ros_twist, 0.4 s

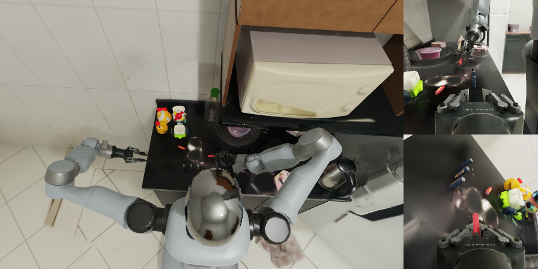R 426 -32 55, 38 72 -58, 66 24 72, 13. L 359 337 123, 0 -95 -30, -100 0 0, 28. Camera -113 34 1262, 49 1 -87, 6 -100 2

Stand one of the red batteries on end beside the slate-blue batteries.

right_twist: {linear: {x: -0.043, y: 0.024, z: 0.005}, angular: {x: -0.62, y: -0.81, z: 1.02}}
right_gripper: {position: 0.000}
left_twist: {linear: {x: 0.000, y: 0.000, z: 0.000}, angular: {x: 0.00, y: 0.00, z: 0.00}}
left_gripper: {position: 0.029}
